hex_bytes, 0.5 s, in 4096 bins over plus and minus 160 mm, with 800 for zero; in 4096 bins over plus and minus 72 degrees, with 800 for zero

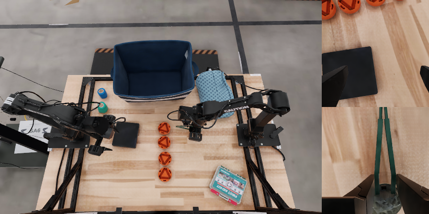R 160 983 335, -16 99 3, 16 -1 99, 24. L -222 858 231, 50 86 -14, -27 0 -96, 79. Camera 1037, -1 91 42, 100 1 0

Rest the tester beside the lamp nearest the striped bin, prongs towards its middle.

80B84299983A80075065E800800800800800800001
